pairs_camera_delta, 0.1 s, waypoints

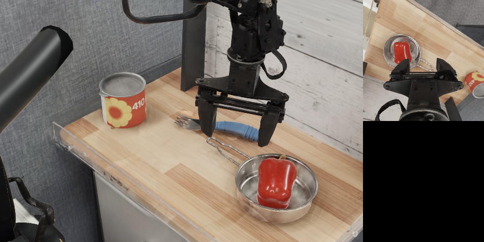R 62 9 577, -4 79 61, -96 -20 19, 56. Camera 446, 0 -80 -59

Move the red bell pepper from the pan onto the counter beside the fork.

position x=+44 y=+26 z=+2 rotation rx=-0.7 ry=-0.2 rz=-2.6
